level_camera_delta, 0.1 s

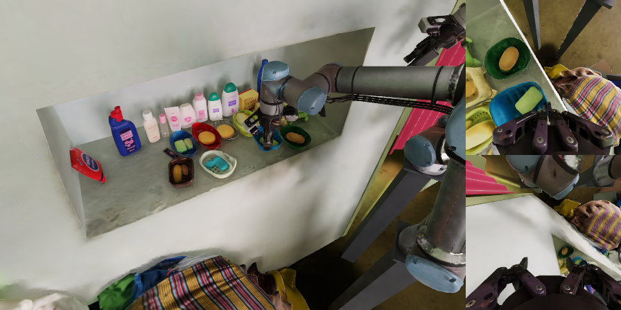R 574 436 808, -41 88 23, -49 -1 -87, 88. L 125 685 678, 0 100 -1, -7 -1 -100, 4. Camera 757, 0 73 68, 100 0 0

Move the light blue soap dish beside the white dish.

L500497500500500500496
